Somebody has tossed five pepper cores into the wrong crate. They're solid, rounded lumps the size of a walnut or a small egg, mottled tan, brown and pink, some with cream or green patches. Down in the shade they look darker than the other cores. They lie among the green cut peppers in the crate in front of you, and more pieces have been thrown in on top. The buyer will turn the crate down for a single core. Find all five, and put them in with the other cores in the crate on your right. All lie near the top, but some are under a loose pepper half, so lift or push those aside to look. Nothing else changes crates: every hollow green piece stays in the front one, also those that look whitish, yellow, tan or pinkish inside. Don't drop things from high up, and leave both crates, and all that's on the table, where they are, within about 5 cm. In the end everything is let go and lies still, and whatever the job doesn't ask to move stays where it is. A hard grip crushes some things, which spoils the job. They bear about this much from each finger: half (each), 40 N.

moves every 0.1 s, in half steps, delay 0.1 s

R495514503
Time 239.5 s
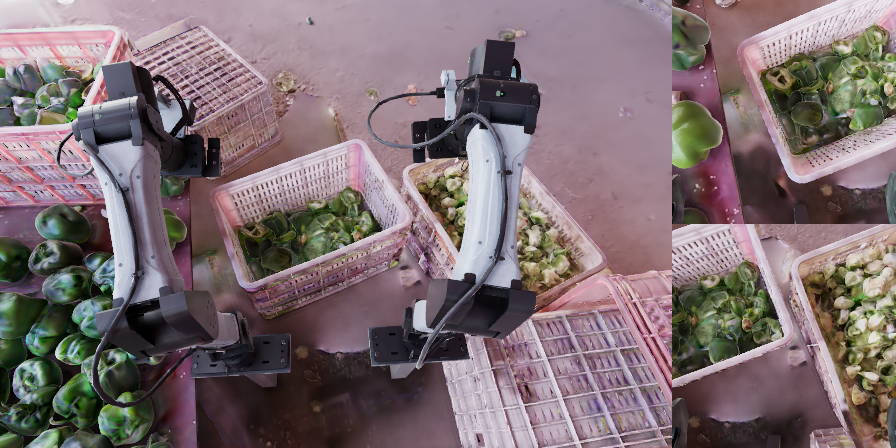C559 R549636367496586550600501505098 L432638362498588547600501503098

R493526507
R483562517500500500500
R473582528502498498500
R465610539499494496490
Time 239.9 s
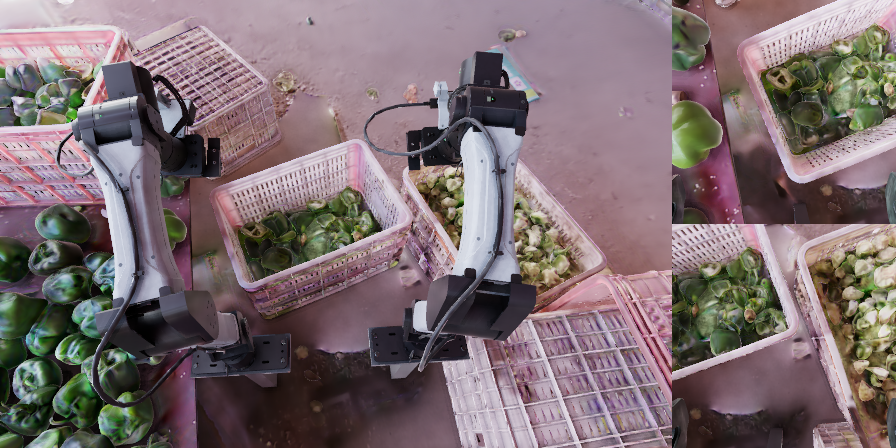C559 R546648367494590544600503508098 L432638362498588547600501503098

R465622553493490493490
R465632563491488490489
R466642569491488490494
R464648567491490492491
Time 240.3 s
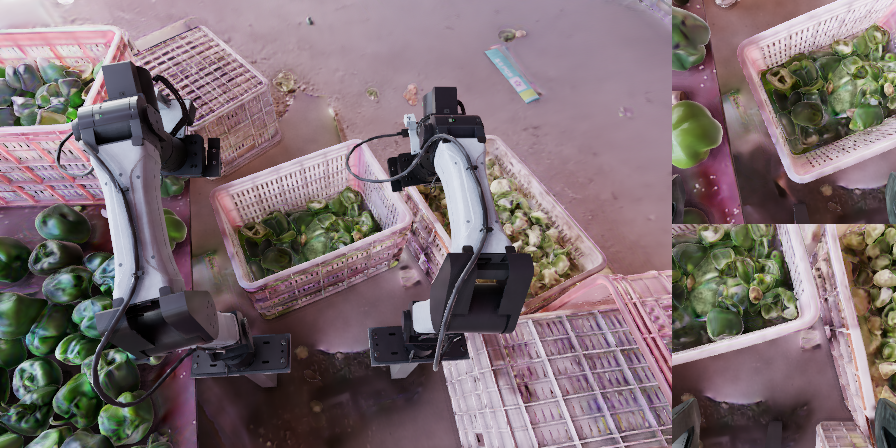C559 R539671372493594532598501517084 L432638362498588547600501503098

R465646565493490493494
R462646569495492493491
R460648566495492493494
R459650566495492493491
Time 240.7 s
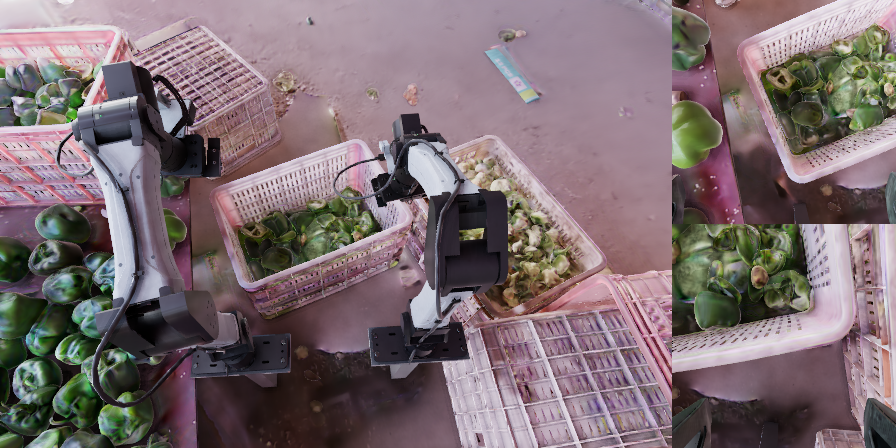C559 R533698378494598521597501525073 L432638362498588547600501503098

R459652564493490493494
R457654562493490495491
R458654560491488494494
R456644570491486494489
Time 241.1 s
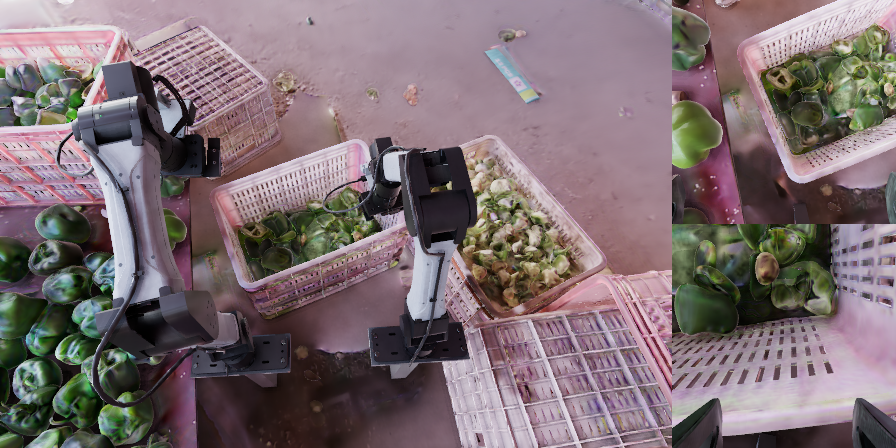C559 R526726383496600509595501532062 L432638362498588547600501503098

R455638574491484492492
R459628562489484492492
R464620545487484492495
R473598530491488494500
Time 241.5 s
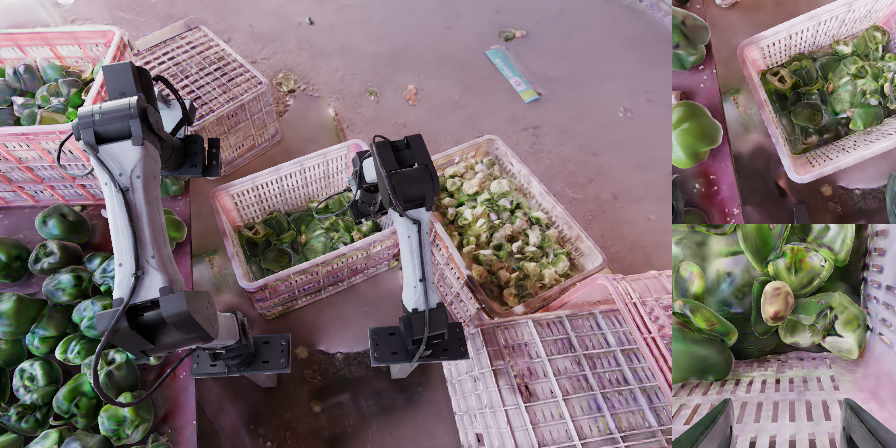C559 R519749394497600503592501538051 L432638362498588547600501503098

R480582521495492495500
R488556510497496495500
R490542509
R495524505
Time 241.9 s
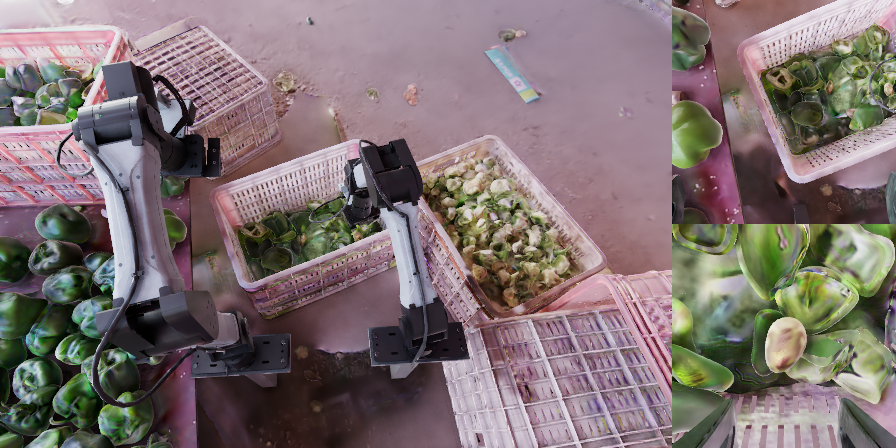C559 R516759396498600501591501540051 L432638362498588547600501503098

R497514504
R500510500
R500510498
R500510498
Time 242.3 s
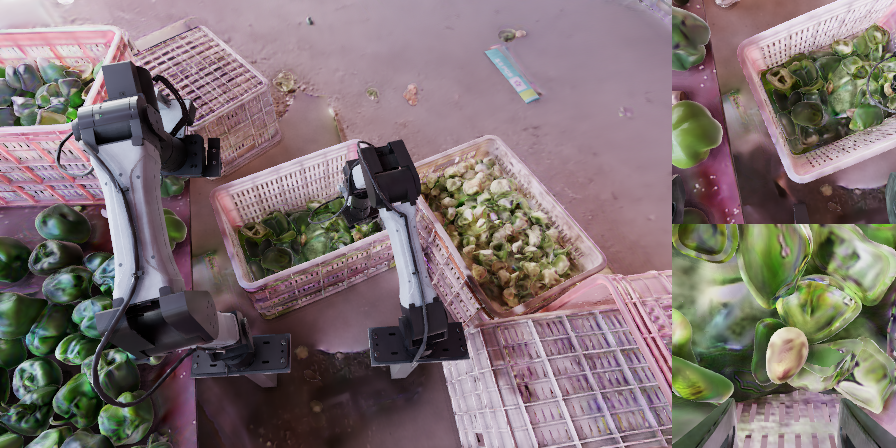C559 R516760397498600502591501541051 L432638362498588547600501503098

R500510498
R501510494
R504508490
R504504490
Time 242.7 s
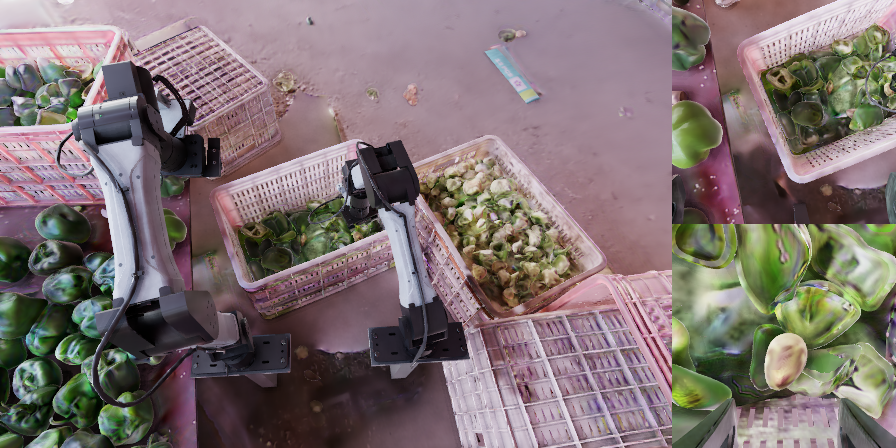C559 R515761398499600502591500541051 L432638362498588547600501503098

R503502492
R501500494
R501500494
R501500494
R501500494
R501500494
R501500496
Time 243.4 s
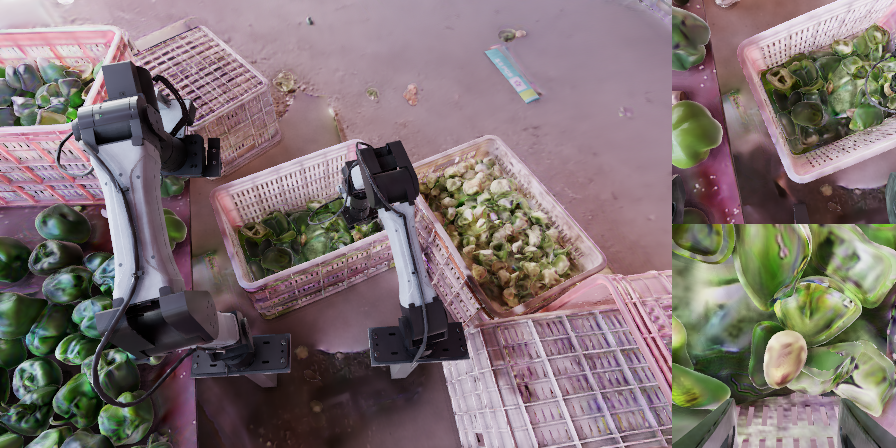C559 R516761397500600501591500541051 L432638362498588547600501503098

hold
hold
hold
hold
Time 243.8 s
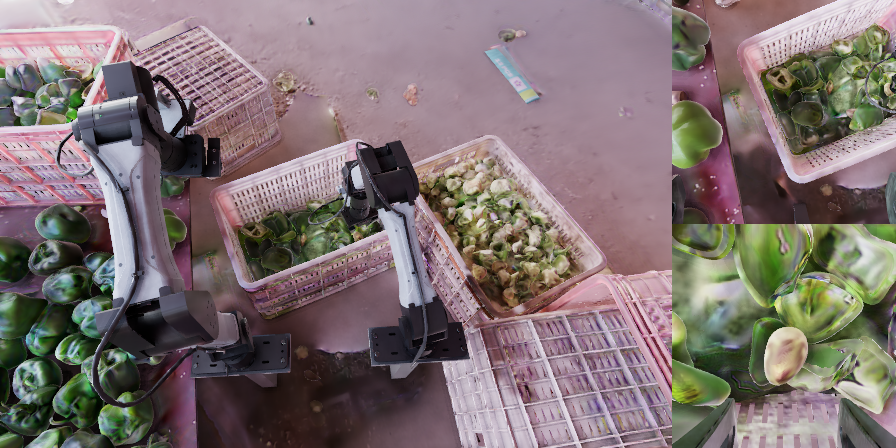C559 R516761397500600501591500541051 L432638362498588547600501503098

R500510498500510502500
R503518496500522502500
R503534494500540502500
R503546496502554502500
R501552504506544503500
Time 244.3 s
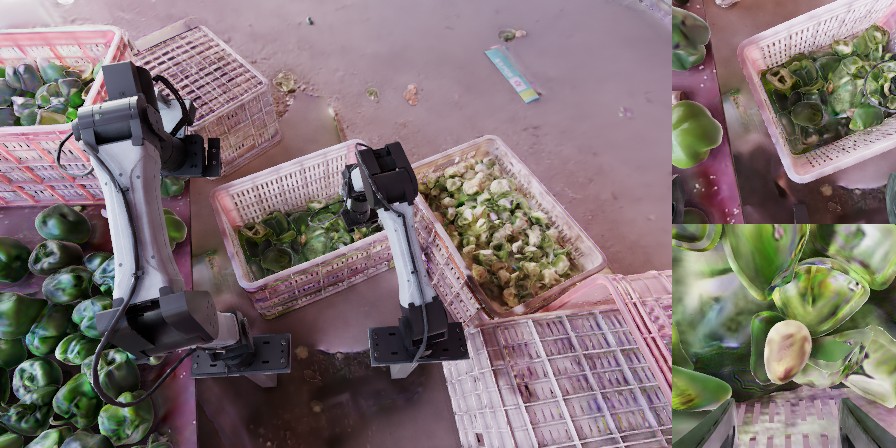C559 R516765394501600497596500529051 L432638362498588547600501503098

R500554514510530504500
R496552524512516504500
R495550530513510504500
R495540530513506504500
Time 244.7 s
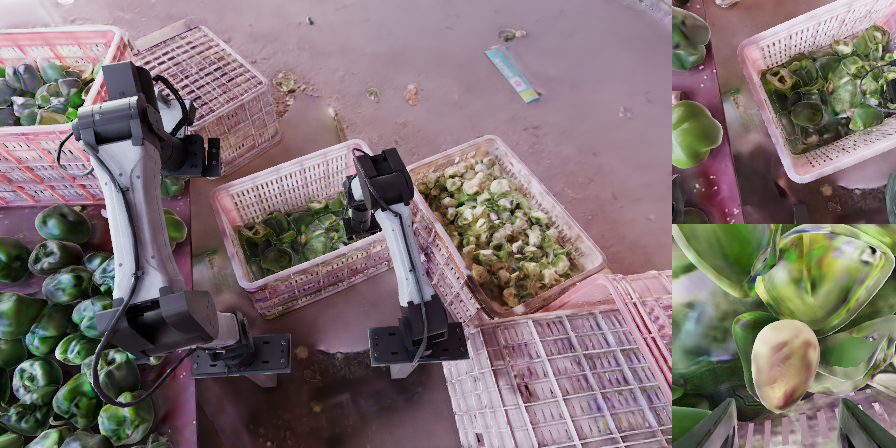C559 R517775392501600495598500519051 L432638362498588547600501503098

R495532528512506504500
R495516528512504504500
R495506528512504504500
R496504522510504504495
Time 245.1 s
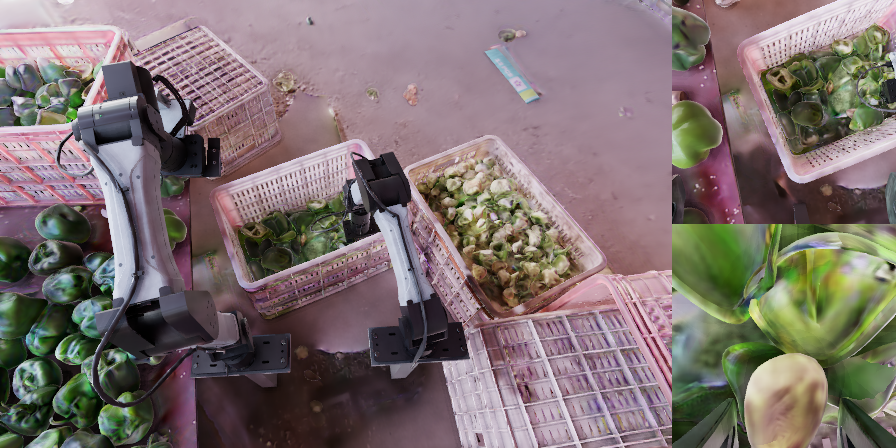C559 R517778393501600497598500518051 L432638362498588547600501503098

R497504520510504504495
R497502520510504504490
R497502520510504504490
R500500514508504503490
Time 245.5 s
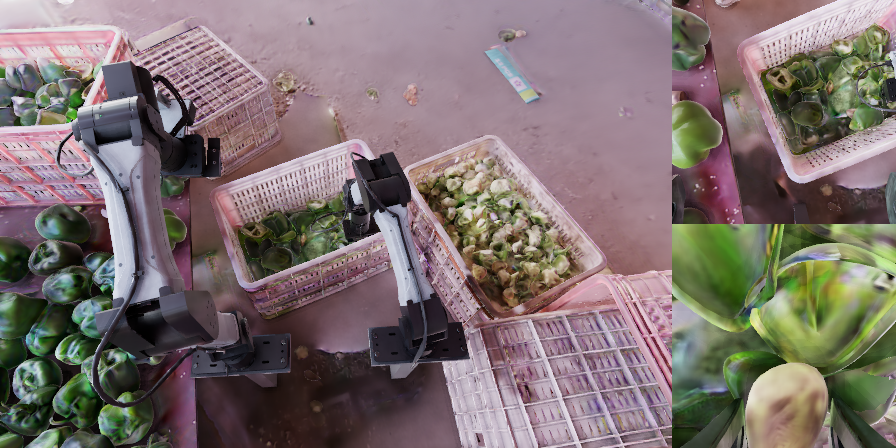C559 R516778394500600499598500518038 L432638362498588547600501503098

R501500508504502503490
R500500502502502502490
R498500498500500500490
R499502496498500500490
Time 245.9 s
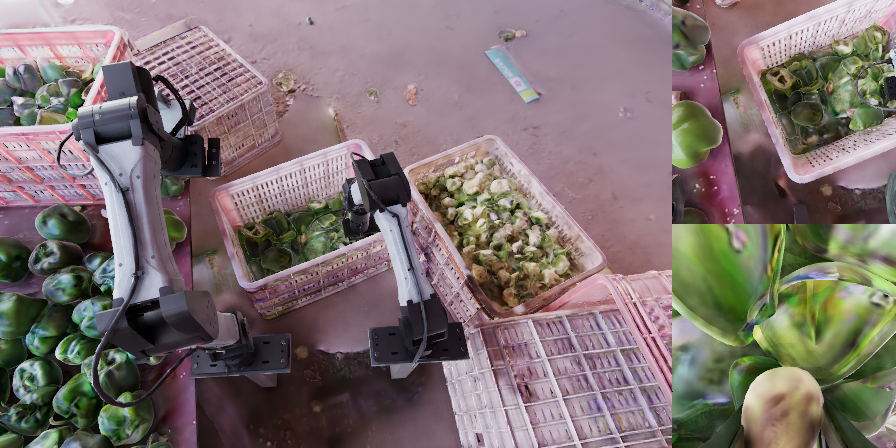C559 R516778395500600500599500517032 L432638362498588547600501503098

R501500496498500500495
R503500496498500500495
R500500498500500500495
R500500498500500500505
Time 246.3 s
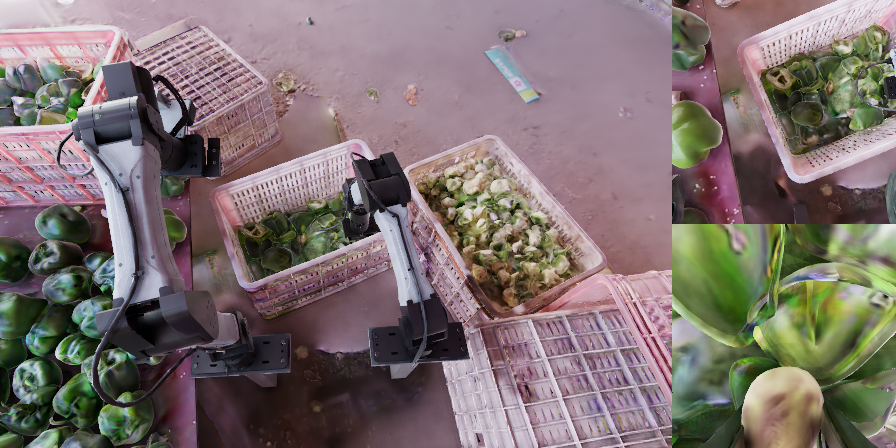C559 R516779395500600501599500517032 L432638362498588547600501503098

hold
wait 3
R500492498
R500482500
R500454500
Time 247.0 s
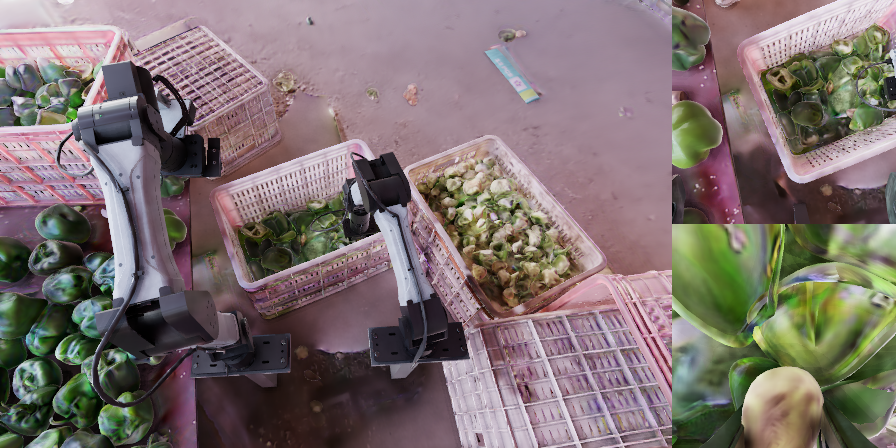C559 R516779395500600501599500517032 L432638362498588547600501503098

R500428500
R503396507
R505370519
R514342525502504500500
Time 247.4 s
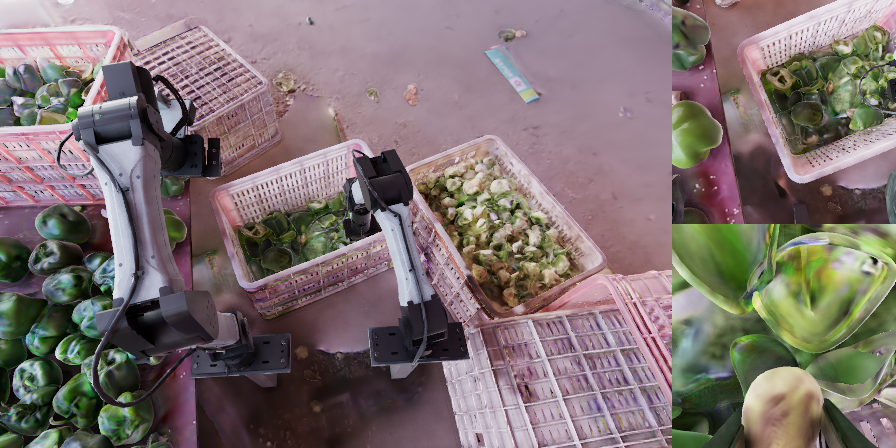C559 R516771394500600500599500517032 L432638362498588547600501503098

R526326516500506500500
R537314506496508499500
R541308497494508499500
R550310492492508499500
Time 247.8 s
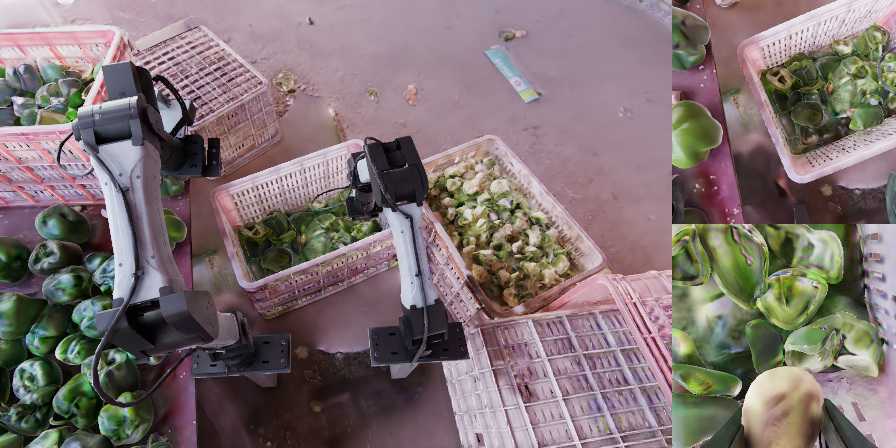C559 R520745399499600505599501512032 L432638362498588547600501503098

R559314488490508498500
R593340499490516498500
R624362511492526499500
R652404513492532499500
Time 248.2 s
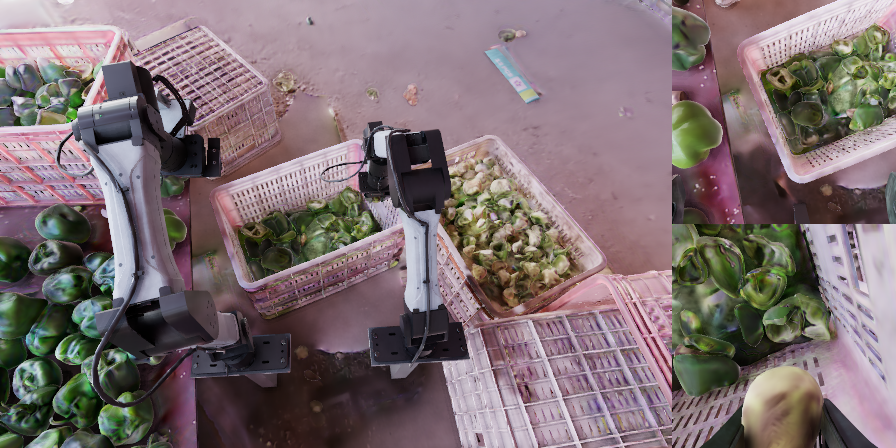C559 R532723402500600504600500501032 L432638362498588547600501503098

R664434513492534499500
R660458515494532501500
R653480520494530501500
R626516509489526502500
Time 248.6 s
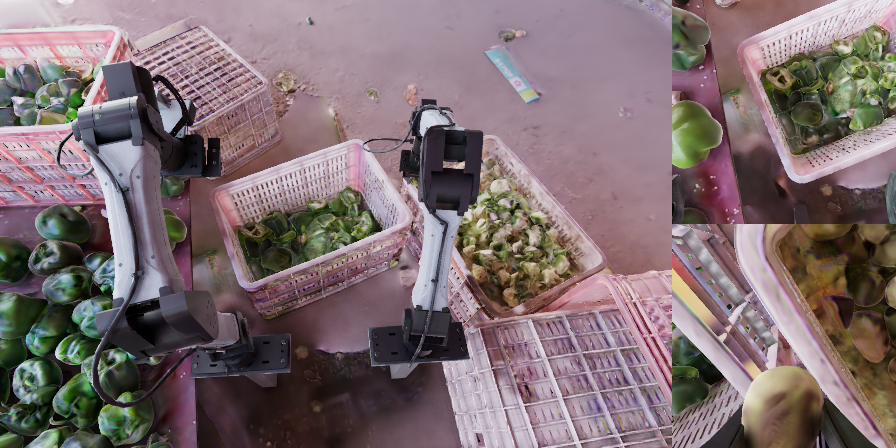C559 R561715409501600507597501477032 L432638362498588547600501503098

R605538503488524502500
R571554498489516502500
R555562501491510503500
R534570502496506501500
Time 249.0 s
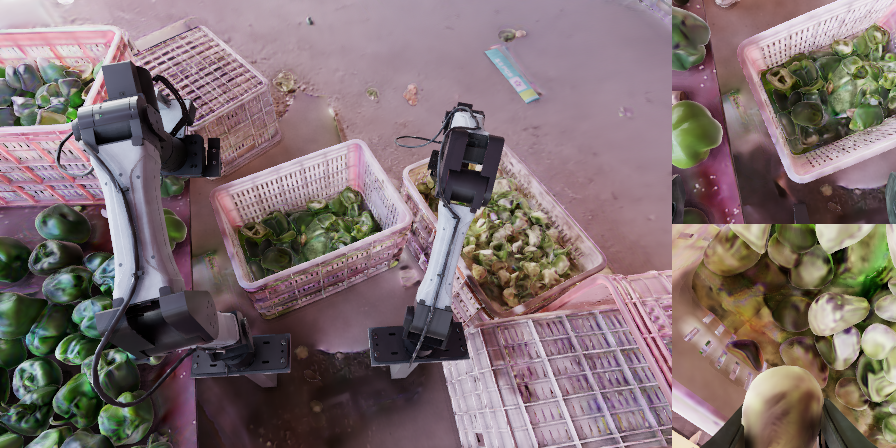C559 R576725409500600501593500464032 L432638362498588547600501503098

R528576513500506500500
R524572516504504499500
R525570518506506499500
R523548520507506497500
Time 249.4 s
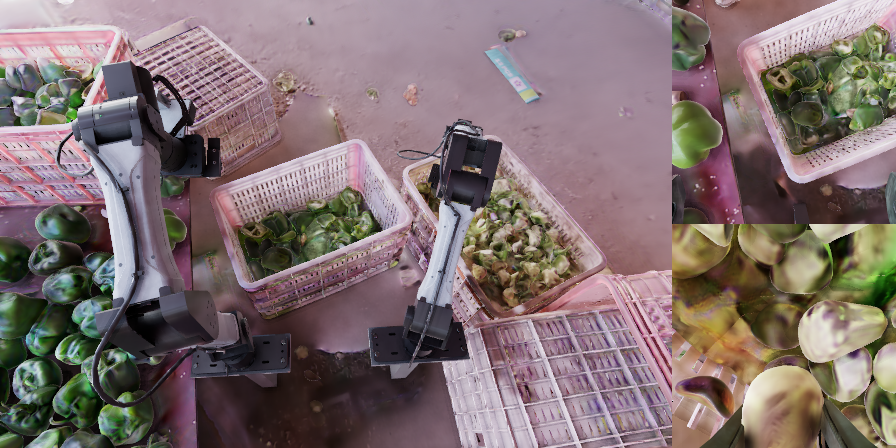C559 R578739408499600498593500463032 L432638362498588547600501503098

R519530521507506497500
R515508521507504497500
R513496520509502497500
R511496518506502499500
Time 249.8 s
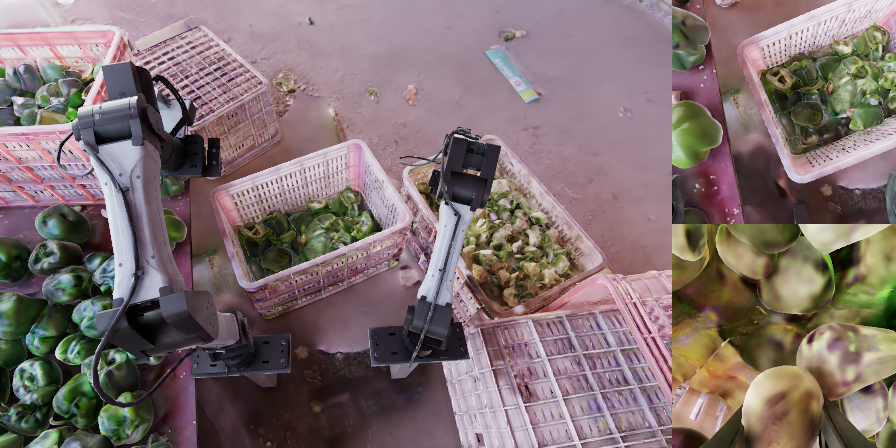C559 R578744409499600499592500461032 L432638362498588547600501503098

R512496514
R510496512
R510496512
R511496510
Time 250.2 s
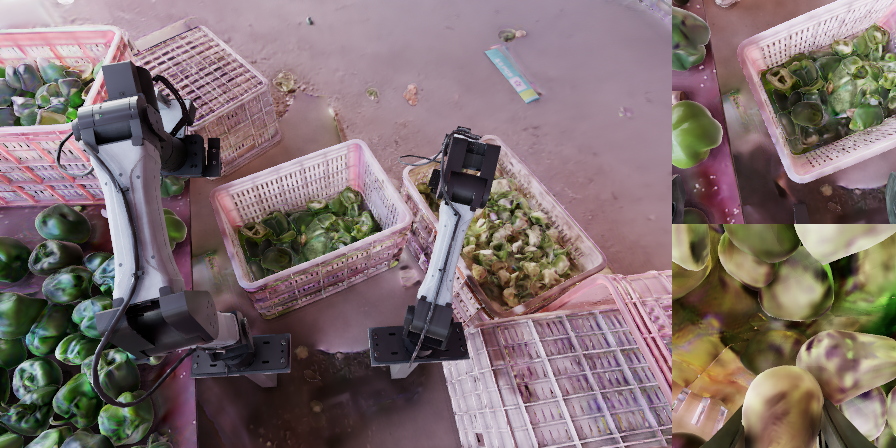C559 R579743410500600500592500461032 L432638362498588547600501503098

R509496506
R506498503
hold
hold
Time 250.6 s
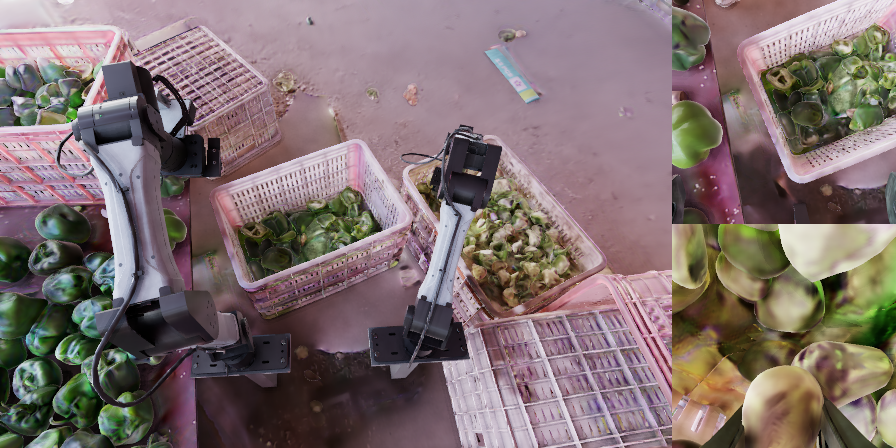C559 R580743411500600501592500461032 L432638362498588547600501503098

hold
hold
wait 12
R498500498500500500516
R498500498500500500516
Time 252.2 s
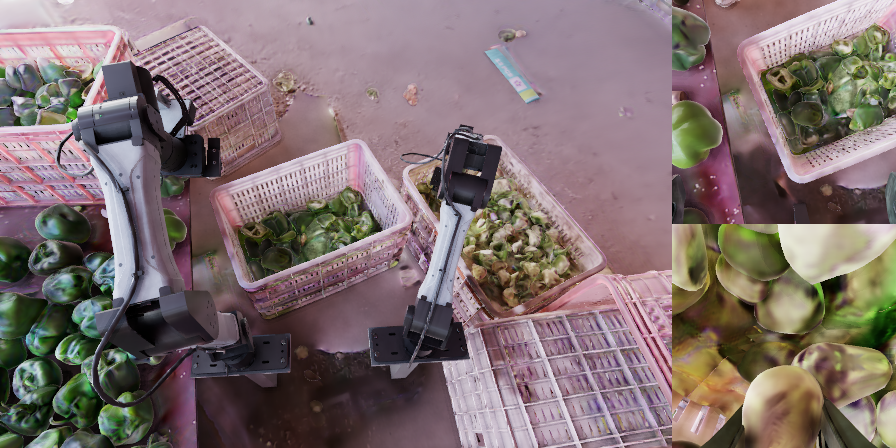C559 R580743411500600501592500461037 L432638362498588547600501503098

R498500498500500500510
hold
hold
hold
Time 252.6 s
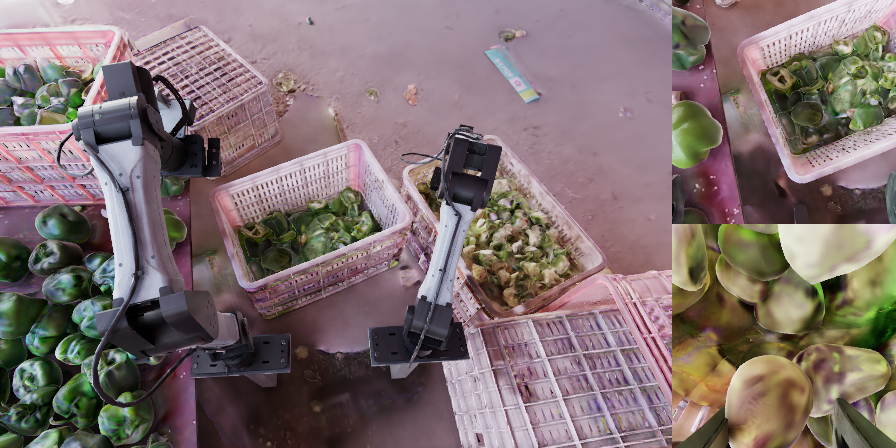C559 R580743411500600501592500461046 L432638362498588547600501503098

R498492498
R498482498
R494458497
R490432496
R469398493500498500500
R450366496502496498500
R418344494506494499500
R387340495508492499500
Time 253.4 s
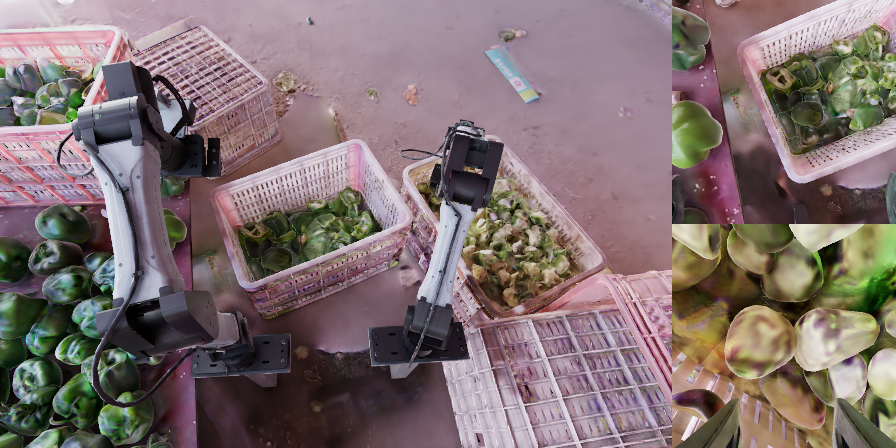C559 R576731410500600500592500461046 L432638362498588547600501503098

R357370484506490499500
R344402478504488501500
R336450473504488501500
R336482473506488501500
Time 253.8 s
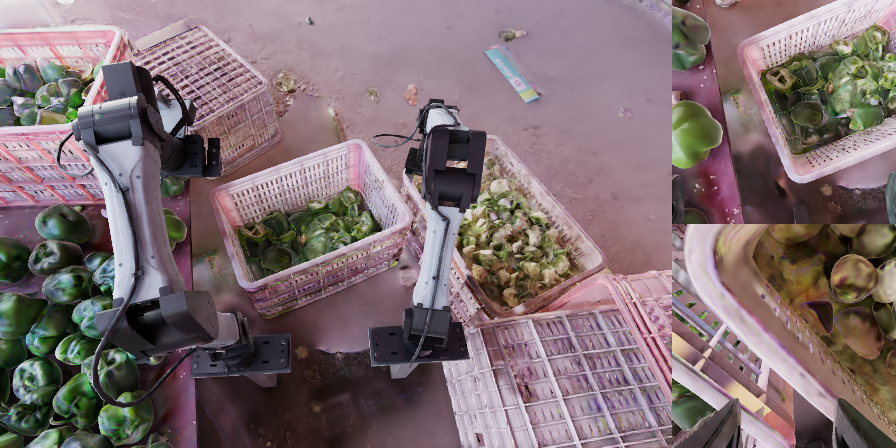C559 R551717407500600502595501469046 L432638362498588547600501503098

R341512479510490500500
R348524499518492501500
R354536514522494502500
R355544520524496502500
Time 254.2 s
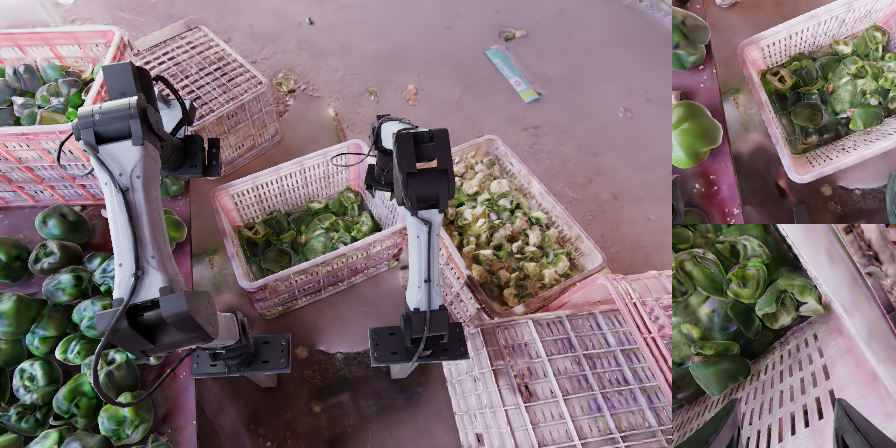C559 R525724399500600499598500478046 L432638362498588547600501503098

R367556520522496502500
R379576510516498501500
R396582505514498500500
R406576506514498500500
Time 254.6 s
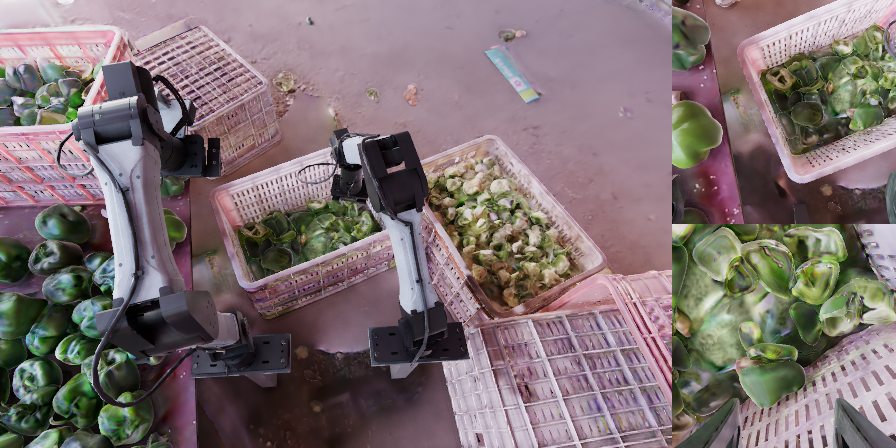C559 R504735398498600504599502483046 L432638362498588547600501503098

R407572511514498500500
R406570515516496501500
R401568520518496501500
R398564526518496501500
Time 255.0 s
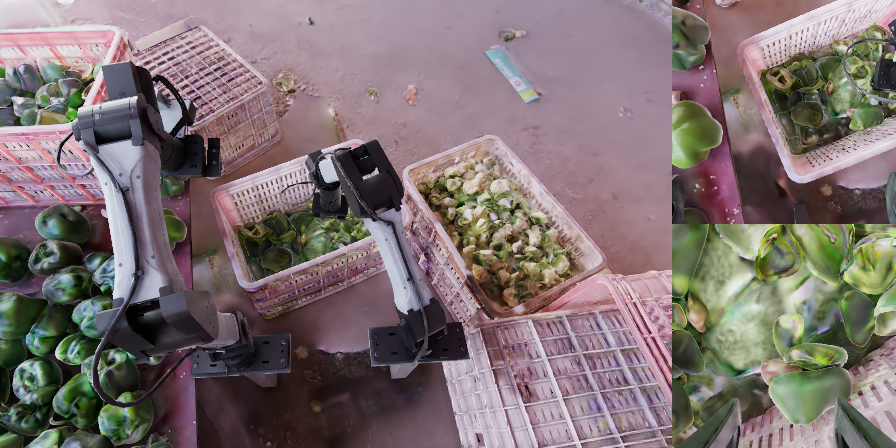C559 R491749394499600503599501487046 L432638362498588547600501503098

R398562528520496501500
R403564524518496501500
R420554519516498501500
R430546519514498500500
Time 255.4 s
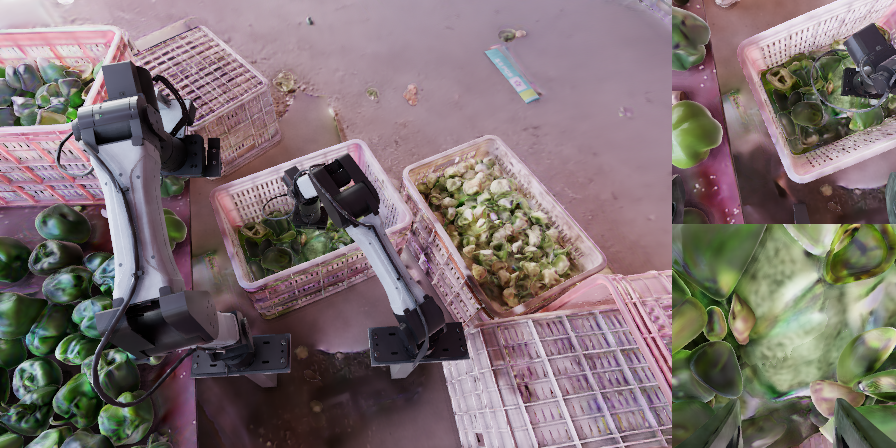C559 R476761394498600507600502491046 L432638362498588547600501503098

R450528522514500502500
R462516524514500502500
R476504522512500500500
R480498523512500500500
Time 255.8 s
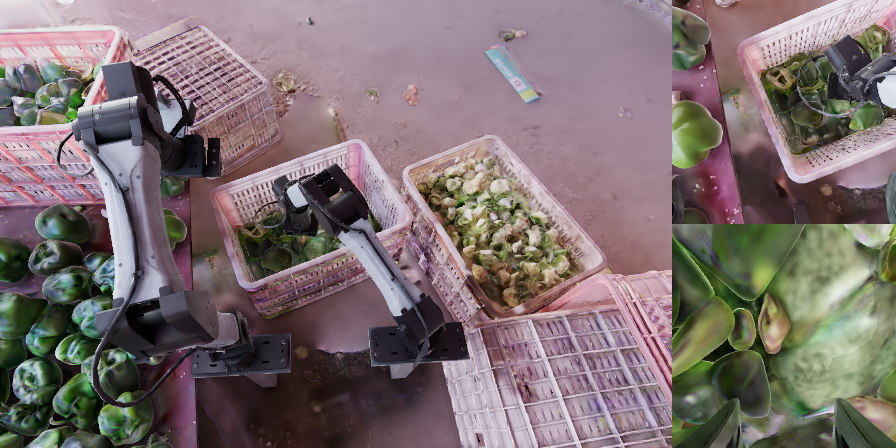C559 R471766394498600508600503491046 L432638362498588547600501503098

R482494521512500500500
R485494520510500500500
R485494518510500500500
R485494518510498500500
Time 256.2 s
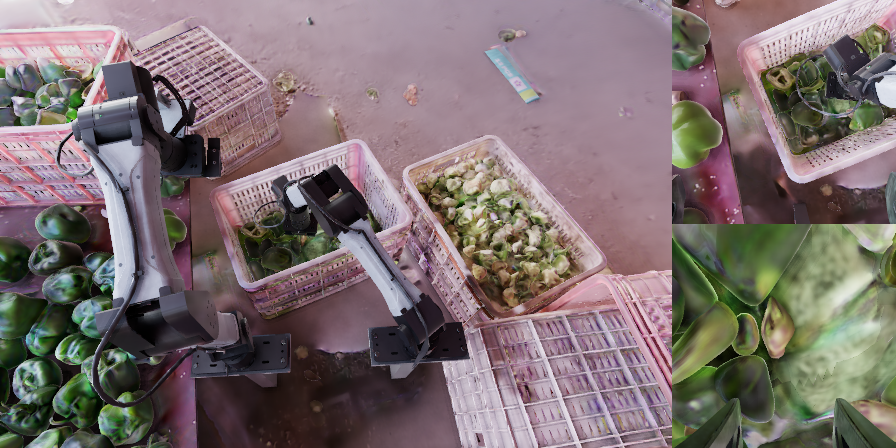C559 R471766395498600509600503491046 L432638362498588547600501503098

R487496514508498499500
R492498509
R497500508
R501500504
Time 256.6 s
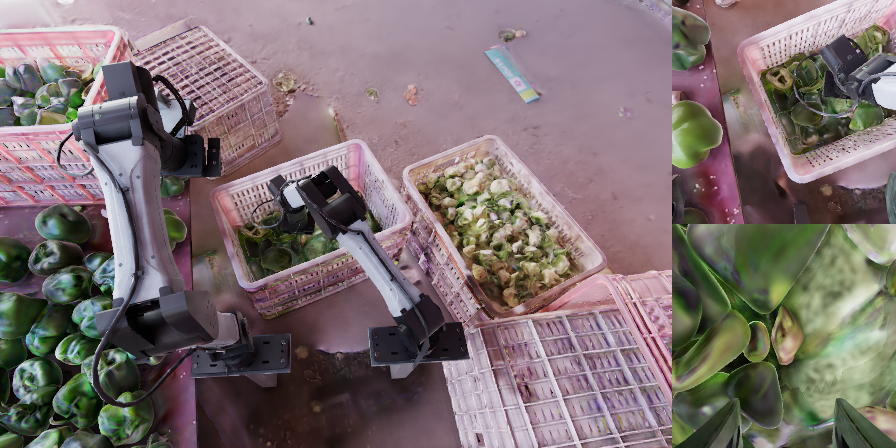C559 R469765396499599512600502492046 L432638362498588547600501503098

hold
hold
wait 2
R502502500502490502500
R504504501504482503500
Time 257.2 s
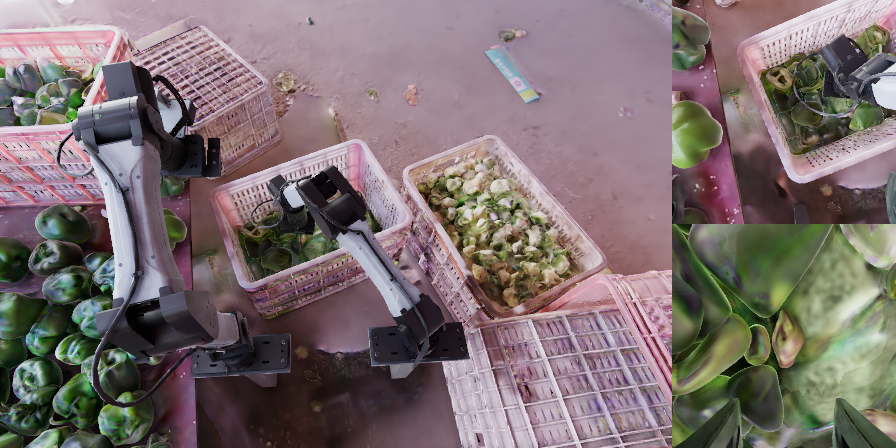C559 R469765396498599513600503492046 L432638362498588547600501503098

R510508502507456505500
R514510498511434506500
R512502504514416511506
R503486521519406517506
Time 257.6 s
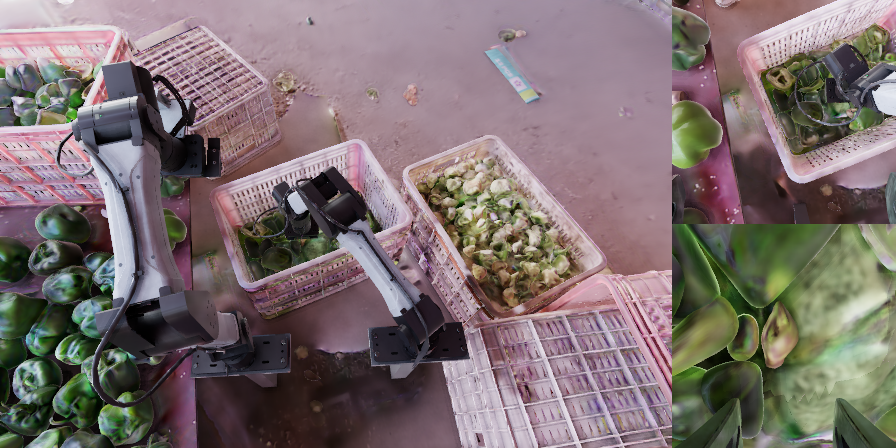C559 R474772392497599512599501516049 L432638362498588547600501503098

R490470537525400522507
R481458541528394525500
R475454540530392527505
R476456536528390527500
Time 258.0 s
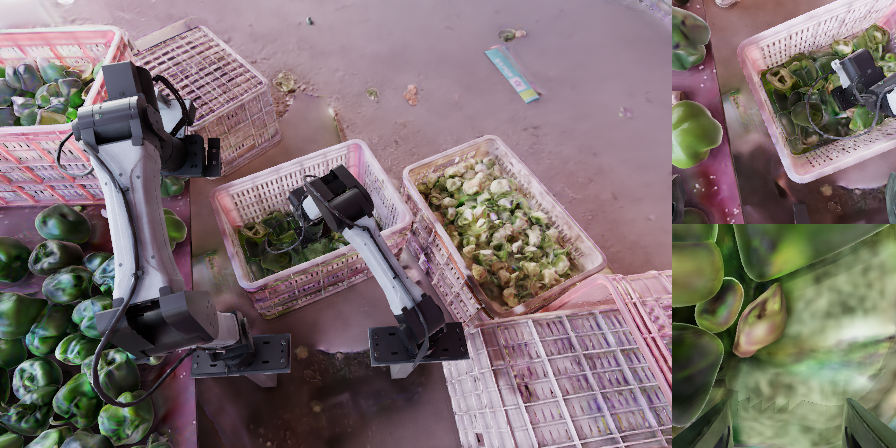C559 R478775393485598514582505557056 L432638362498588547600501503098

R478458533528392527505
R481462527526394525500
R485468516523404522500
R485472508519414519500
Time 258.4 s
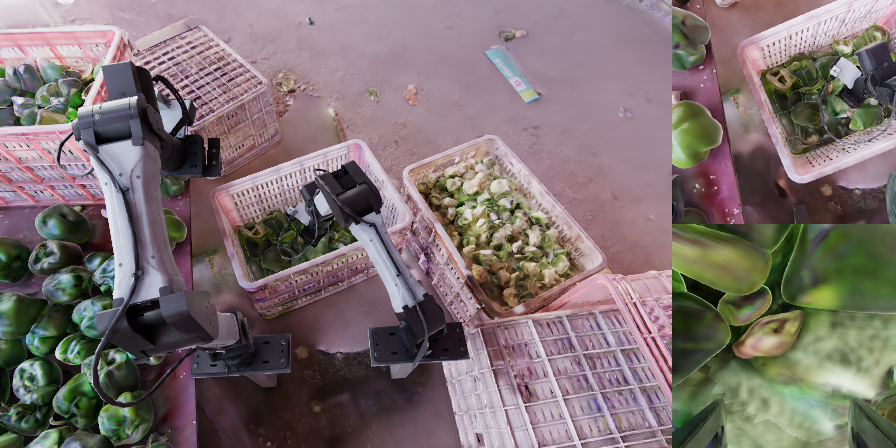C559 R478774397471595512547503588061 L432638362498588547600501503098

R483476505513434518500
R481478503510450516500
R484482499504466513500
R489488490498478512500
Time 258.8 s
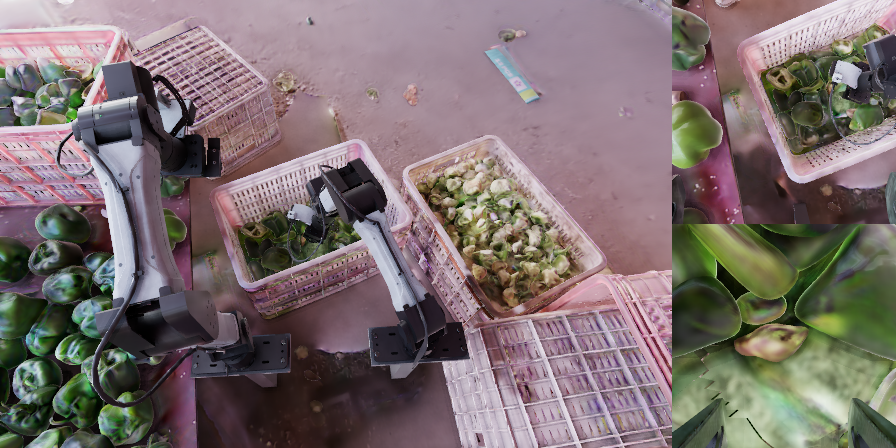C559 R477773399465593511523497597061 L432638362498588547600501503098

R492490488496486510500
R494492489494490509500
R496492489494492509500
R496492489494494509500
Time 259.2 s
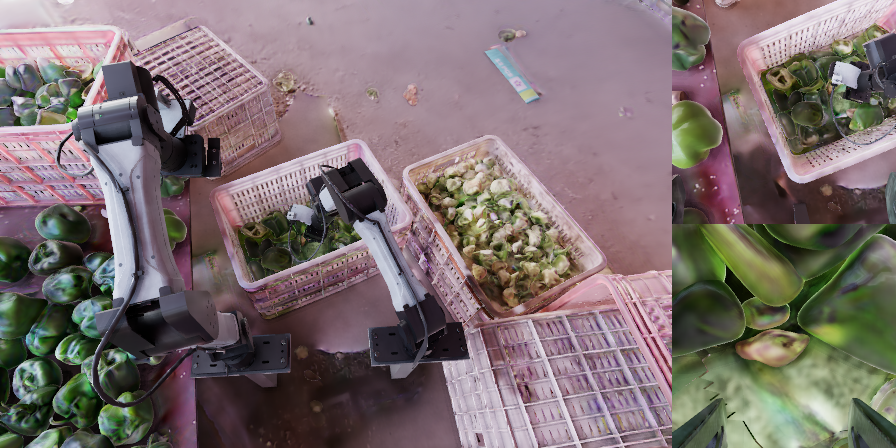C559 R477772399463592510519497598061 L432638362498588547600501503098

R495492491495496507500
R497494493495498505500
R497496493
R499496494
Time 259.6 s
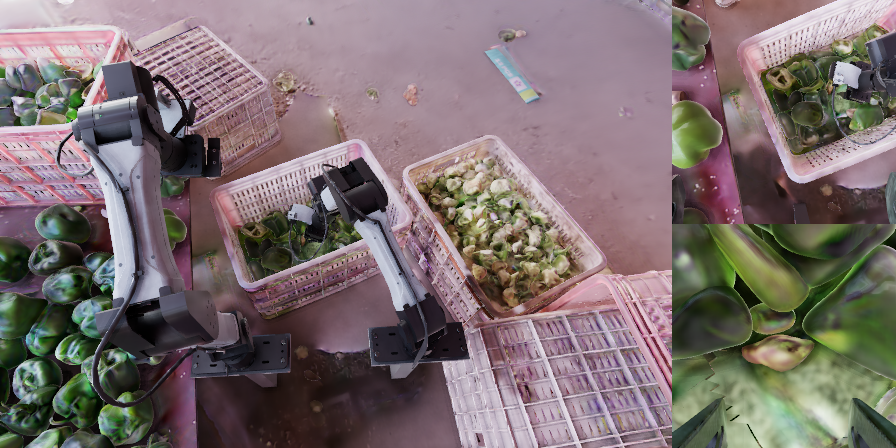C559 R476772399460591508518499598061 L432638362498588547600501503098

R500498498
hold
hold
hold
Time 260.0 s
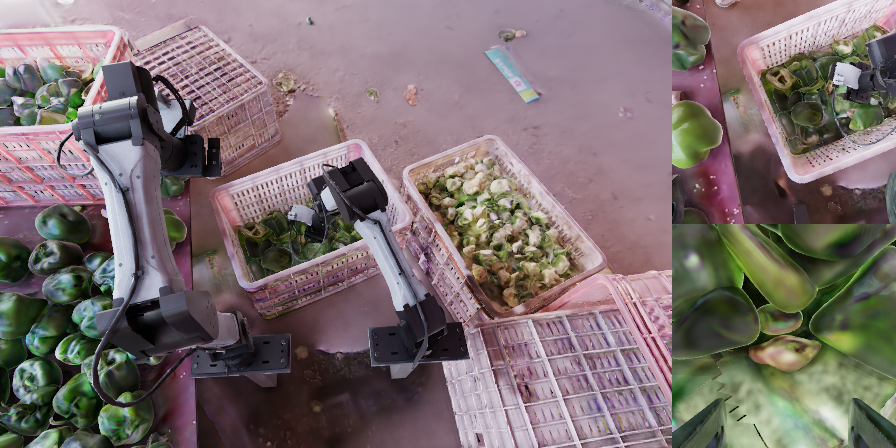C559 R476772398459591507518500598061 L432638362498588547600501503098

R502496502
R502496502
R500498502
R500498502
hold
R500496502
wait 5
R500498502500510498500
R497498504498520498500
R495498505495546495500
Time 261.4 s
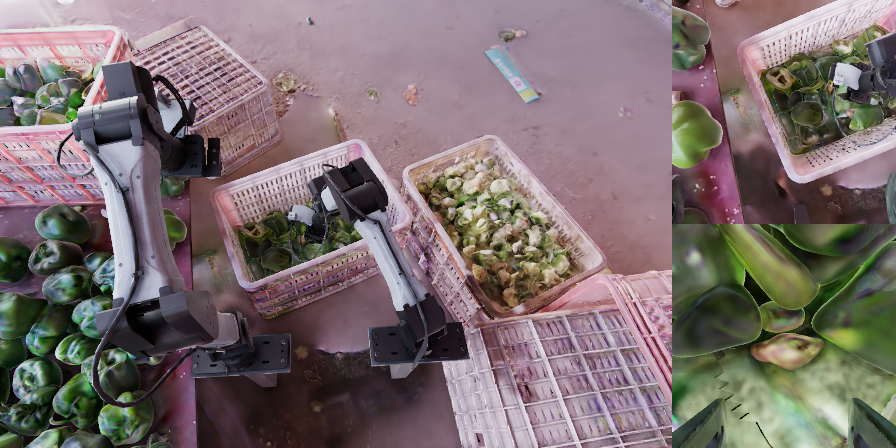C559 R477772397461592506520502598061 L432638362498588547600501503098

R490496512491568494500
R483494517491586494495
R474488524493596495495
R475486528495602495492
